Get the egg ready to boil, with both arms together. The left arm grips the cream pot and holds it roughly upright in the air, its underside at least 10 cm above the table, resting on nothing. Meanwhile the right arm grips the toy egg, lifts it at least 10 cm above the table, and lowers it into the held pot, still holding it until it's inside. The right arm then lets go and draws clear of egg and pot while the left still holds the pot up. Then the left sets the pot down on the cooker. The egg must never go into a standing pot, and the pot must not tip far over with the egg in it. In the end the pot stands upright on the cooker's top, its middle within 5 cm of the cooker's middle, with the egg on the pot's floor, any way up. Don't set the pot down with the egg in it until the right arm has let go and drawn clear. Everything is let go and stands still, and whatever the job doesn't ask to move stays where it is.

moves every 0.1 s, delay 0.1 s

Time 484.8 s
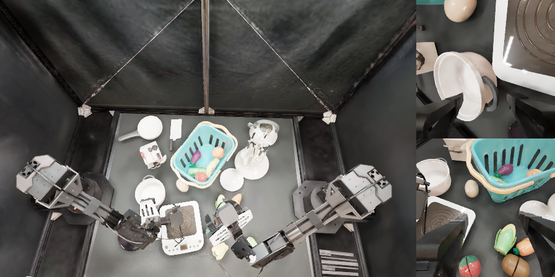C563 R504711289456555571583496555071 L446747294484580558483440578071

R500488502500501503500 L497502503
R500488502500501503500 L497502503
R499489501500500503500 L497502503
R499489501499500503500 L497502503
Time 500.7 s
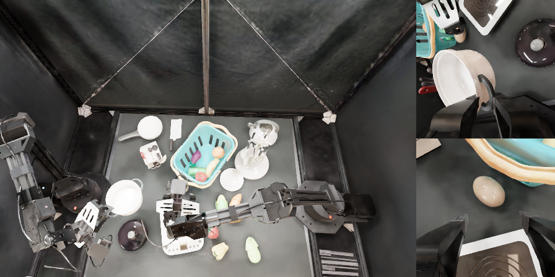C563 R471739305501578562600503495071 L419712284533580550549440563024

R498481505500502504500
R499481505500502504500
R498480505500502504500
R498480506500502504500
R498480505500502504500
R498480505500501504500
R498481505500501504500
R497480505500502504500
R498480506500502504500
R498480505500502504500
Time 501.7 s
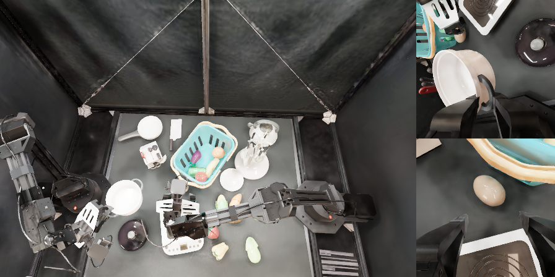C563 R471739305501579562600503495071 L419713284533580551549440562024

R497481505501501504500
R497481505501501504500
R498481505500501504500
R498481505500501504500
R498481505500501504500
R498481505501502504500
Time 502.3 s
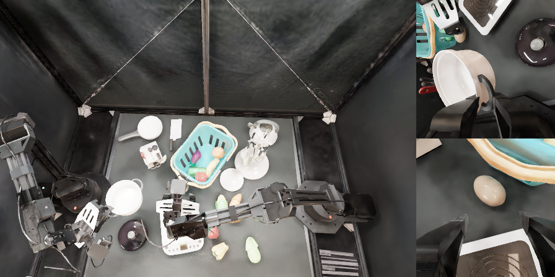C563 R471739305500579562600503495071 L419713284533580551549440562024

R499481505501502504500
R498481505501501504500
R498481506500501504500
R498481506500501504500
R499481506500502504500
R499481505500502504500
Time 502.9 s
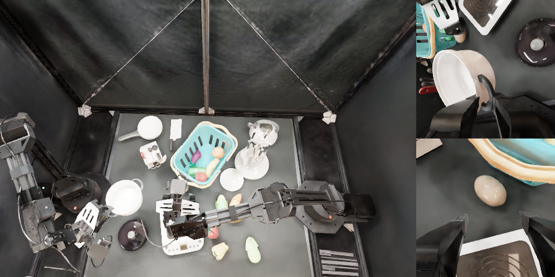C563 R471740305500579562600503496071 L419713284533580551549440562024

R499481505500502504500
R499488513503501504500
R499496522504499504500
R498501528505499504494
R498498529505500505494
R498491522503501505500
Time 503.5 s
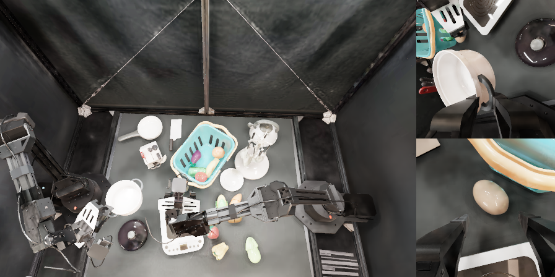C563 R471745310499576565600503498067 L419713284533580551549440562024

R497490518502500504500
R497489516502501504500
R497490516501501504500
R498488513501501504500
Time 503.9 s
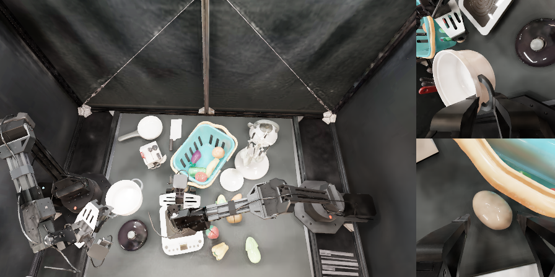C563 R471748315497575566600504499066 L419713284533580551549440562024

R498488513501502504500
R498487512501502503500
R498489511501501503500
R498488511501501503500
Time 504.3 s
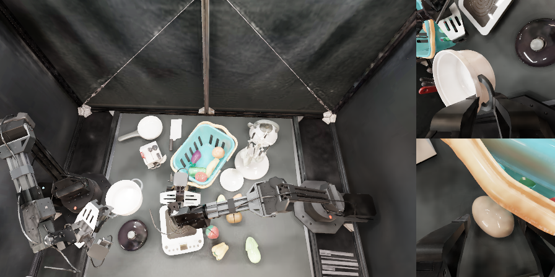C563 R471750317497575566600504499066 L419713284533580551549440562024

R498488512501501503500
R498488511501501503500
R498487510501501503500
R498486508501502503500
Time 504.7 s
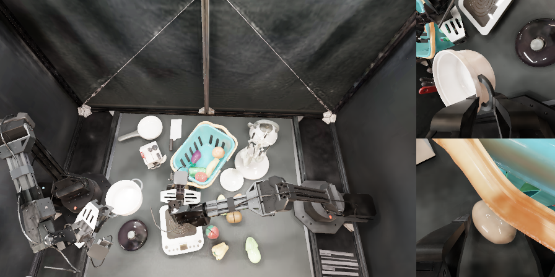C563 R471751319497575566600504499066 L419713284533580551549440562024

R498485506501501503500
R498484506501501503500
R498483505501501504500
R498483506501501503500
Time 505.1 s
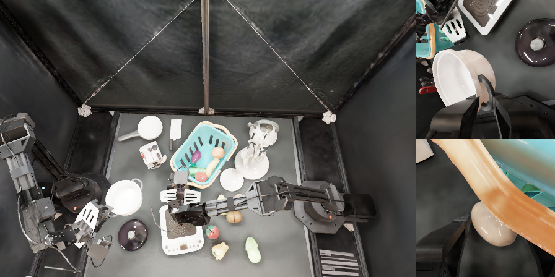C563 R471752319497575566600504499066 L419713284533580551549440562024

R498483506501502503500
R498482505501502503500
R497481505501501504500
R496481505501501504500
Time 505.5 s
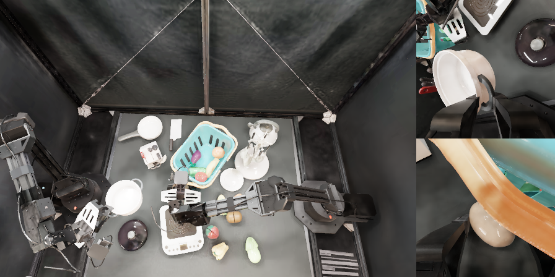C563 R471752319498575566600503499066 L419713284533580551549440562024

R496480506501501504500
R497481506501501504500
R497481506501501504500
R497481505501501504500
R497480505501502504500
R497480506501502504500
R497481505501501504500
R497481505501501504500
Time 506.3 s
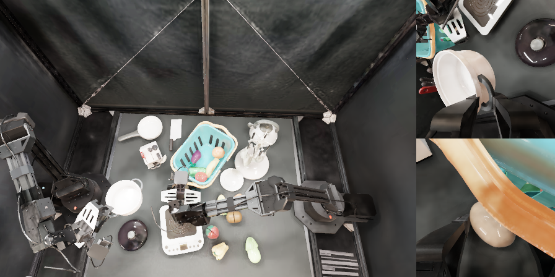C563 R471752319498575566600503499066 L419713284533580551549440562024

R496480505501501504500
R497481506501502504500
R497481506501502504500
R497481505501501504500
R497481505501502504500
R497481505501501504500
R497481505501502504500
R497481505501502504460
R497481505501501504460
R497481506500501504460
R496481505501501504460
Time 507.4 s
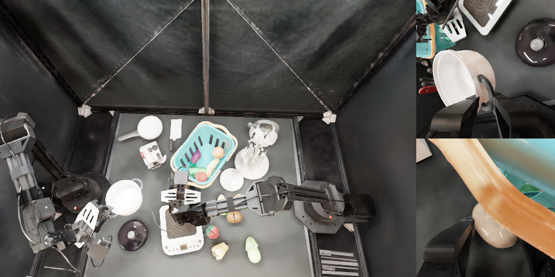C563 R471752319498575566600503499051 L419713284533580551549440562024

R497481505501502504460
R497481505501502504460
R497481505501501504490
R496481505500501504490
R497481506501502504490
R497481505501502504490
R497481505501501504490
R496481505500501504490
R496481505500501504490
R497481505501501504490
R497481505501501504490
R497481505501501504490
R497481504500502504490
R497481505500502504490
R497481505501501504490
R497481505501501504490
R497481504500501504490
R498481505501502504490
R497481505501502504490
R498481505501502504490
R497481505501501504490
R497481505500501504490
R498481505501501504490
R498481505501501504490
R498481505500502504490
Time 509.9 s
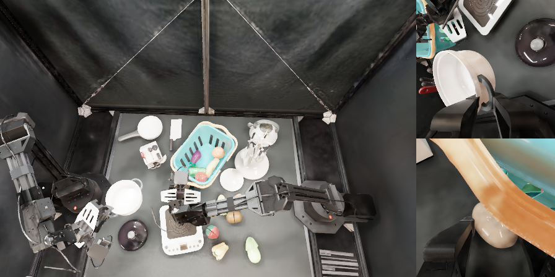C563 R471752319497575566600504499051 L419713284533580551549440562024

R498481505500502504490
R498481505500502504490
R498475498500502504490
R499469492500502504490
R499465487500501504490
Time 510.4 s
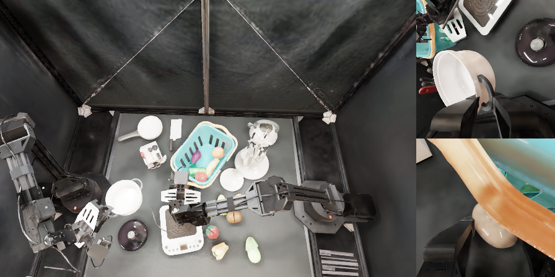C563 R472752319499575566600503499051 L419713284533580551549440562024

R496459482500500505490
R495451476500500506490
R495446472500500507490
R497440471500497506490
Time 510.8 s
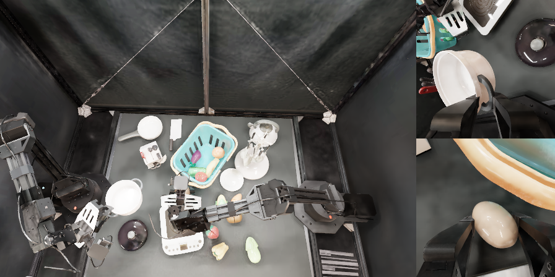C563 R473749313500574567600501498051 L419713284533580551549440562024

R498438472499493505490
R501435479498487505490
R503432484497483505490
R505436488497480504490
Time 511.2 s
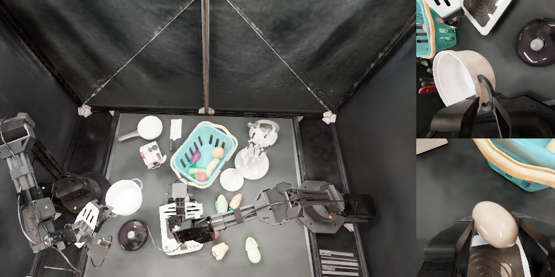C563 R474737303493575565600500510051 L419713284533580551549440562024

R507438490497480503490
R508440489497479502490
R509441489497479502490
R510442490497479502490 L509501498500505500490
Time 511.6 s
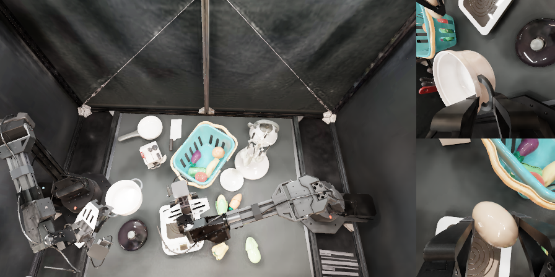C563 R477722298478579558592497539051 L419713284533580551549440562024

R510442490496479503490 L519501497500510500490
R508444489496479503490 L527501496500514500490
R506446489496479502490 L531500496499515500490
R502450488497479502490 L533501495500516499490
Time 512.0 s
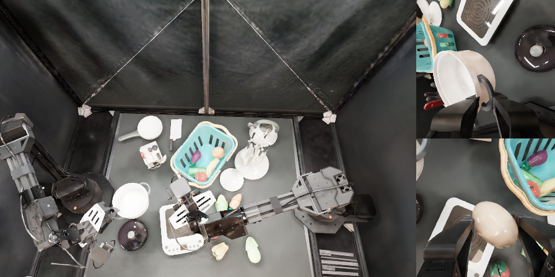C563 R479711294468581548580496560051 L425713282539580545558440555024

R498453489496480502490 L533500495499516499490
R492455489496480503490 L533500494499516499490
R487456490495481504490 L532499495499516499490
R491462496496488505490 L523498496499510499490
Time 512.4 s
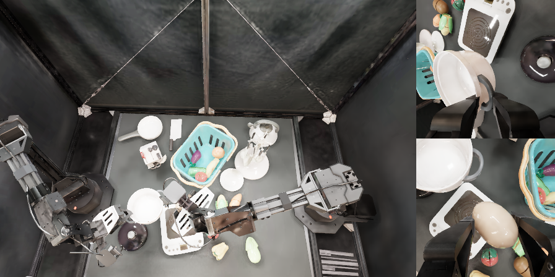C563 R478703287461585536560494580050 L435714281547581536569441541024

R489465498497490505490 L520497496498508498490
R487468497497490504490 L520497495499509498490
R486471496497490504490 L521497495498509499490
R489478499498493503490 L517496496498507499490
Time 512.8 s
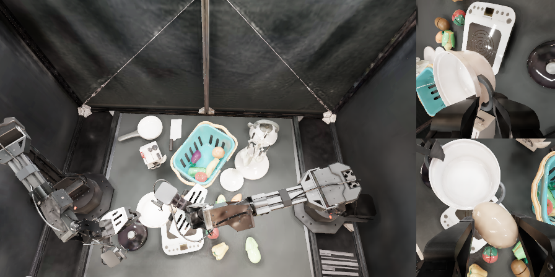C563 R474698284456586525545497589050 L442715280551581529575441531024

R490479500498495504490 L514495496498505498490
R492480501498496503490 L512496496498505499490
R492480501498496504490 L512496496498505499490
R492480502498497504490 L512496497498504499490
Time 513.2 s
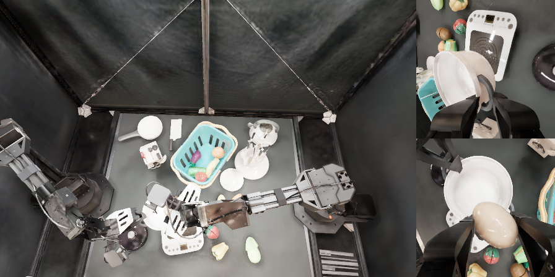C563 R471697283456587521539497592050 L445715280553581526577442527024

R493480502499497504490 L512496496498504499490
R492479502499496504490 L512495496498504498490
R495479502499498503490 L508495496498503498490
R498480504499500504490 L505495497
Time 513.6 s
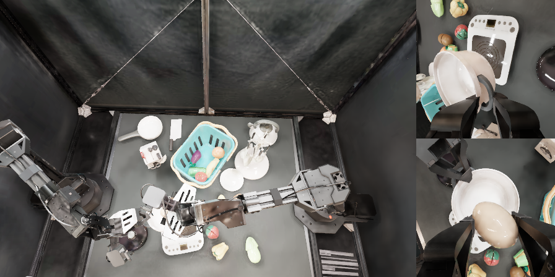C563 R469697281455588518533498594050 L448715279554581523578442523024

R500480505499501504490 L504495498
R500481505499501504490 L503496498
R500481505499501504490 L503496498
R500480506499501504490 L503496498
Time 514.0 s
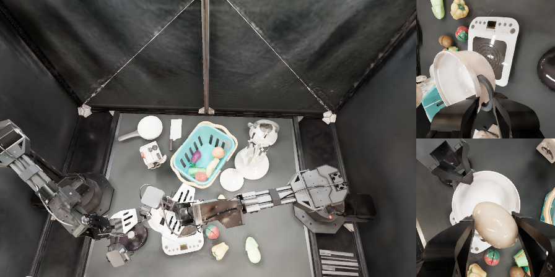C563 R469697281456588517533498594050 L448715279554581522578442522024

R500480506499501504490 L503495498
R500480506499501505490 L503496499
R500481506500501504490 L503496499
R500481506500501504490 L503496499
R501481506499501504490 L502496499
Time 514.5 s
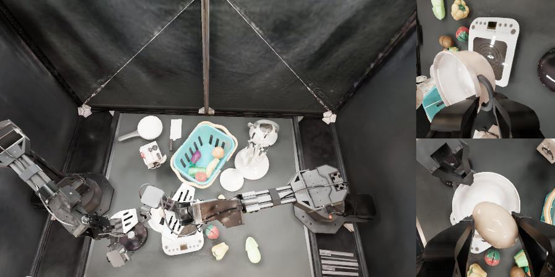C563 R469697281455588517533498594050 L448715279555581522578441523024

R500481506499501504490 L502496499
R500481506499501504490 L502496498
R500481505500501504490 L502496498
R500481505500501504490 L502496498
R500480505500501505490 L502496498
R500480505499501505490 L502497499
R500481506499501505490 L502497499
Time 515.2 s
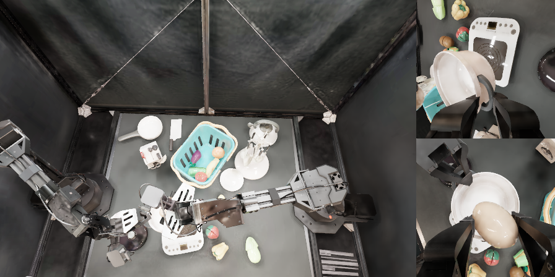C563 R468697281456588518533498594050 L449715279555581522578441523024

R501481505499501504490 L502497499
R502481505500501504490 L502497499
R502481505499501504490 L501497499
R502481505500501504490 L501497499
R501481506499501504490 L501497499
R502481505499501504490 L501497499
R502481505499501504490 L501497499
R501480505500501504490
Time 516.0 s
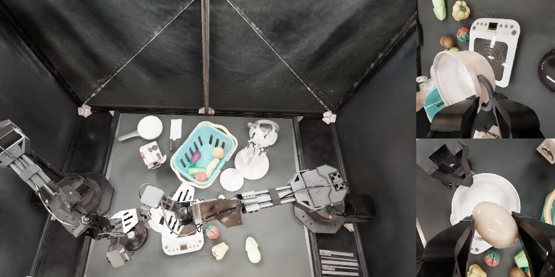C563 R468697281455588517533498594050 L449715279555581521578441523024

R502481505500501504490
R502480505499501504490
R501481505499501504490
R501481506499501504490
R501481505499501504490
R495492505499501504490
R488503505499501503490
R485512505
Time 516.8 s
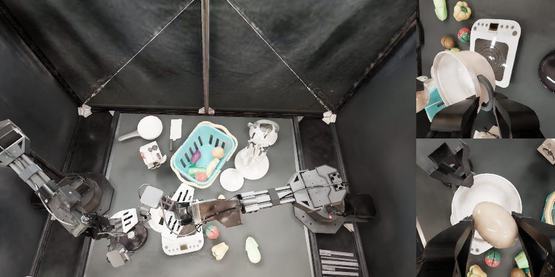C563 R467700281455588517532498595050 L449714279555581521577441523024

R486512506
R489503506499502503490
R493502507499502502490
R495499506499502503490
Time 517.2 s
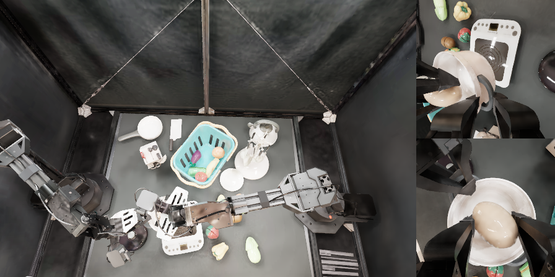C563 R463708281457589517532498595050 L449714278555581521577441524024

R495495506498502504490
R497492506499501503490
R499492506499501503490
R499491506499502503490
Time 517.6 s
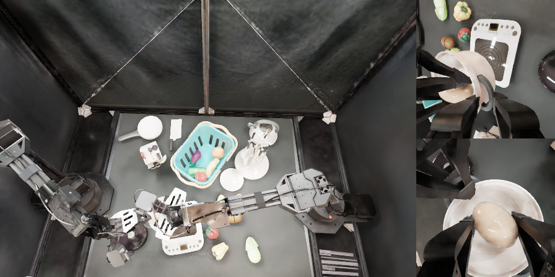C563 R462712282457589517532498595050 L449714278555581521577441524024

R499491505499502503490
R499492505499502503490
R499493506499501503490
R498492506499501503490
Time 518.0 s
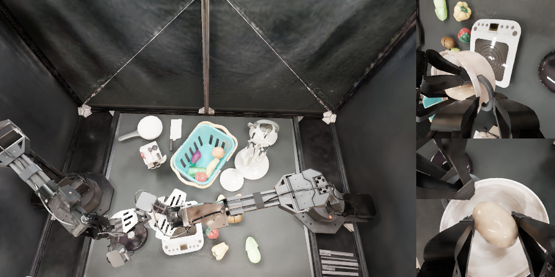C563 R462715281457589516532498595050 L449714278555581521577441523024

R499489507499502503490
R499487506499502503490
R500487506500501503490
R500487506500501503490
R500487506500502503490
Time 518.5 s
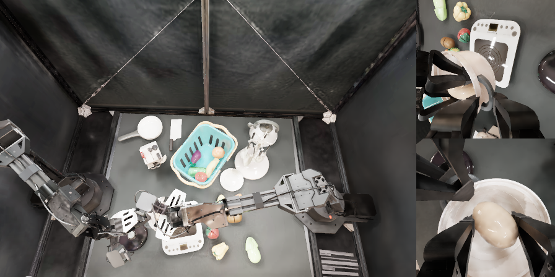C563 R461715282457589516532498595050 L449714278555581521577441524024

R501487505
R501487505
R501487505
R501487505
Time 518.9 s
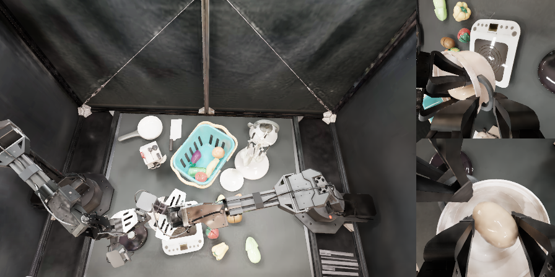C563 R461716282457589517533498594050 L449714278555581521577441524024

R500486505499501502514
R500486505499501502509
R500487504499501502507
R500487505
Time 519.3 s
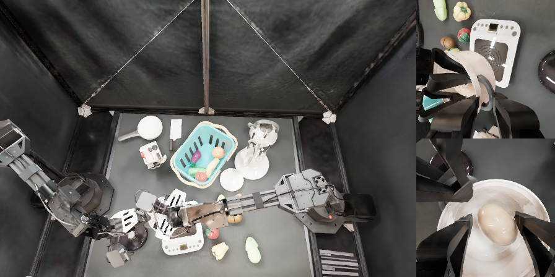C563 R461716282457589516533499594059 L449714278555581521577441524024

R500486505
R500487505
R504472504
R507458503
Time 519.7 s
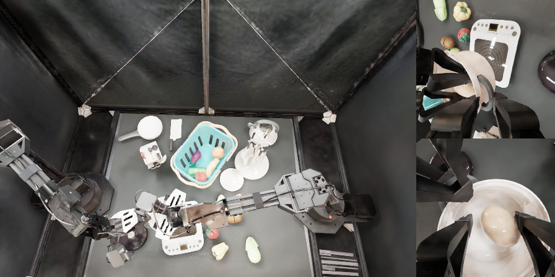C563 R461715282457589516533498594059 L449714278555581521577441523024

R513446502499500504500
R518439503500499507500
R520434501499498509500
R530447502500496510500
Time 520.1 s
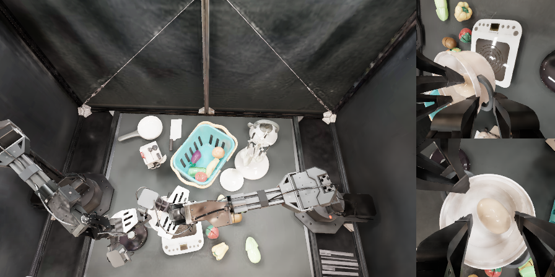C563 R466705282458589517532498595059 L449714279556580521577441523024

R539462502500495510500 L499502501
R543468503500493511500
R544471503501493511500
R544474504501493511500
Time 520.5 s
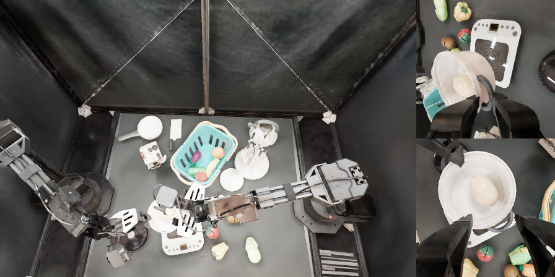C563 R480700283451586514525499597059 L449714278555581521577441523024

R544476503501493511500
R544478503500493510500
R543479504500493510500
R543480504501493510500
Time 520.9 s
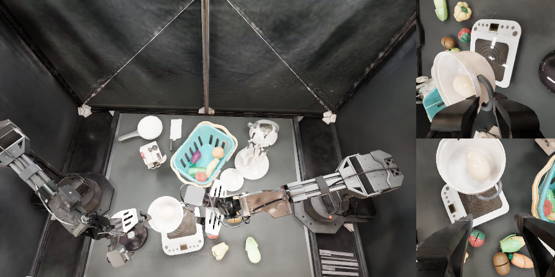C563 R493698284444582511518499598059 L449714278555581521577441523023

R543483503501493510500
R543484503501493510500
R528486503500495507500
R514489502500498505500
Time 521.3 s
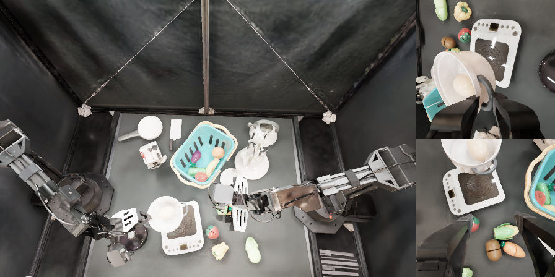C563 R507696285437577507510499600059 L449714279555581521577441524023

R505491501499499503500 L507514498
R502491501499500503500 L513526495
R502490501499500503500 L511525497
R502491501 L511528497
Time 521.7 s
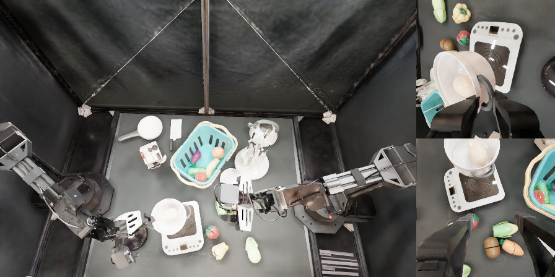C563 R509695285436576506508499600059 L453720277556581520577441523023

R501490502499501503500 L513534496
R501490502 L513537495
R502491502 L510533497
R502491501 L506531498
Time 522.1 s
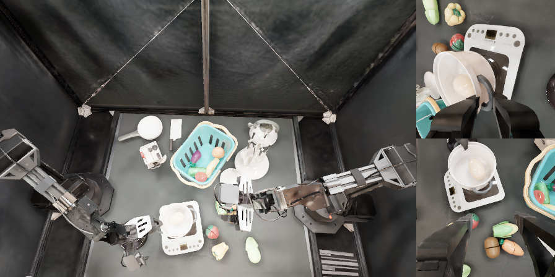C563 R509695285436576506508499600059 L457730275556581520577441524023

R502491502 L502528500
R501489501499501503500 L500526502
R501490501 L499518502
R502490501 L497513503
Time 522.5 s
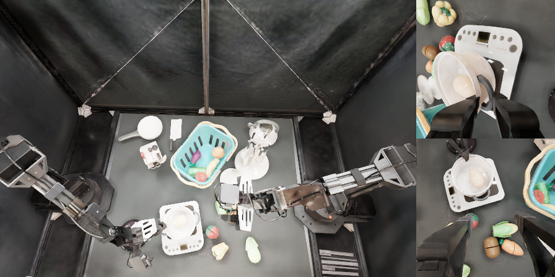C563 R509696285436576506508498600059 L459738275556580520577440523023

R501490501 L497508503
R501490501 L496507502
R501490501 L495507502500498502527
R501490501 L495506503500498502527
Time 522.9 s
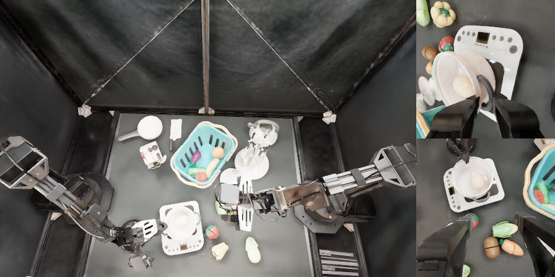C563 R509696285436576507508498600059 L459739275557580520577440523025

R501490501 L496506503500499502521
R501490501 L496504503
R501490501 L496503503
R501490501 L496504502
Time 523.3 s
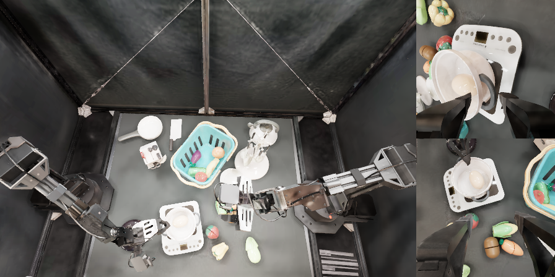C563 R509696285436576507508498600059 L459739275556580520577441524048

R501490501 L497503502
R501490501 L491494500
R501492501 L485485498
R501492500 L482476496
